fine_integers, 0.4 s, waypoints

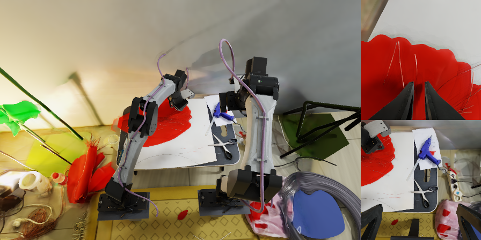R 270 -248 321, 47 3 -88, 3 -100 -1, 90. L 479 -48 40, 11 -18 -98, -80 -60 2, 13. Camera -180 -35 902, 56 -1 -83, -4 -100 -2
27000,-24813,32094,-30287,-439,-7595,8960,47937,-4791,3994,26964,-13487,2782,1291

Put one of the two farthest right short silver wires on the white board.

26990,-24806,32088,-30286,-443,-7588,8960,48271,-4828,1720,26952,-13443,2949,1301
